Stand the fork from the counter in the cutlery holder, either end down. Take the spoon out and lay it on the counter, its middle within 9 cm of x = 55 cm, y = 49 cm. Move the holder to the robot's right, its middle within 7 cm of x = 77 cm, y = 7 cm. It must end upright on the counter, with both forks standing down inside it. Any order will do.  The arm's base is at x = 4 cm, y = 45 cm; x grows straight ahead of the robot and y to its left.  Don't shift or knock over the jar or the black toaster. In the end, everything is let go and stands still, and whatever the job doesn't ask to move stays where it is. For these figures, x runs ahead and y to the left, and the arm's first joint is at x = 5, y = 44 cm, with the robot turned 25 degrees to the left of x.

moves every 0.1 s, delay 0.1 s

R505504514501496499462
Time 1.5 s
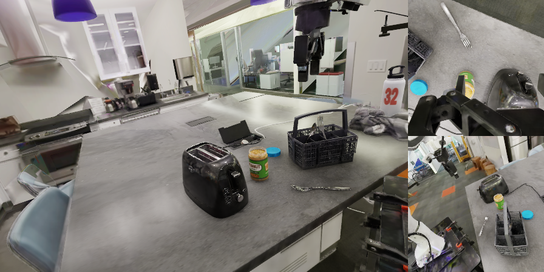C521 R565528391498600502434501425088e659452314

R510508527502492498462
R513511538503489498464
R516514546503487497474
R518515549504486497483
R518514548504486497492
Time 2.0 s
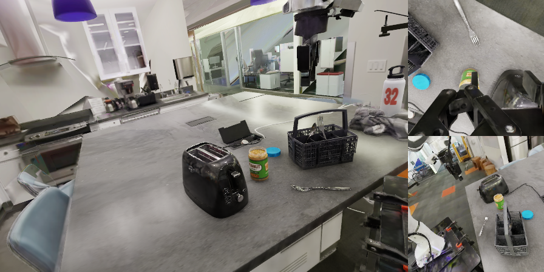C521 R568531400500600504442503419054e657451316

R519514547504486497500
R521514547504486497500
R521513545504486497500
R523514545504486496500
R524515545504486496500
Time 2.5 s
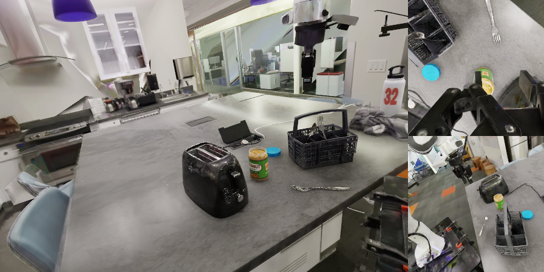C521 R575537416502600508456508410050e653449322

R524515543504486496500
R526515542504486497500
R528516542504485497500
R528515540505486497500
R531516539505486496500
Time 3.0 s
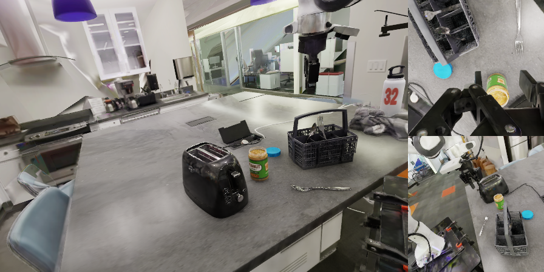C521 R583543430503599512472513405050e650449327

R532517537505485496500
R532518535504486497500
R534519533504485497500
R535520531504486497500
R533519528504486497500
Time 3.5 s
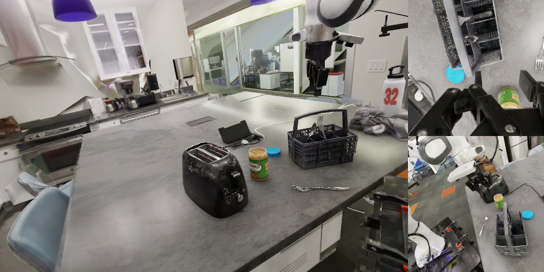C521 R594549443504598517488518402050e647448332

R525515520503489498500
R522512516503491498500
R519510513503492498500
R518510512503492498500
R517509510503493498500
